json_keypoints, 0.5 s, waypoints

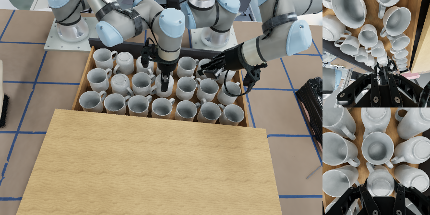R 359 83 88, 0 0 -100, -100 9 0, 73. L 391 213 217, -27 -57 -77, 86 -51 7, 27. Camera 878 14 795, -49 7 -87, 2 100 7
{"right": {"points": [359.4, 83.6, 207.5, 405.4, 79.2, 87.5, 313.0, 87.1, 87.6]}, "left": {"points": [423.5, 281.1, 310.0, 410.5, 200.7, 218.9, 370.6, 224.6, 215.4]}}

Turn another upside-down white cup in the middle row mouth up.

{"right": {"points": [356.5, 69.8, 297.7, 386.1, 74.7, 178.6, 333.3, 81.4, 177.6]}, "left": {"points": [463.7, 260.6, 289.9, 437.3, 148.7, 248.5, 404.0, 173.7, 228.2]}}
